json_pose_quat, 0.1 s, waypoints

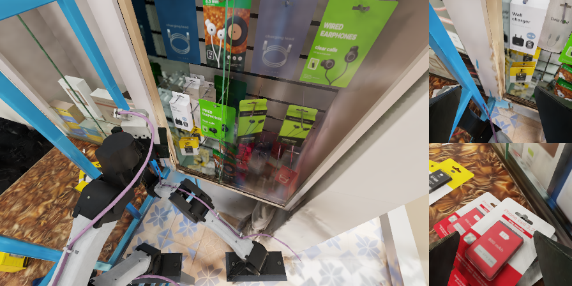R 424 385 60, 64 76 -10, 76 -65 0, 87. L 297 147 425, 98 1 -18, 0 -100 -7, 87. Camera -82 -61 866, 62 1 -78, -1 -100 -3
{"right": {"position": [0.424, 0.385, 0.060], "rotation": [0.283, -0.673, -0.312, -0.608], "gripper": 0.087}, "left": {"position": [0.297, 0.147, 0.425], "rotation": [0.027, -0.768, 0.022, -0.640], "gripper": 0.087}}

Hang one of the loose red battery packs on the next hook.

{"right": {"position": [0.425, 0.390, 0.052], "rotation": [0.281, -0.677, -0.313, -0.603]}, "left": {"position": [0.295, 0.148, 0.427], "rotation": [0.029, -0.769, 0.024, -0.638]}}
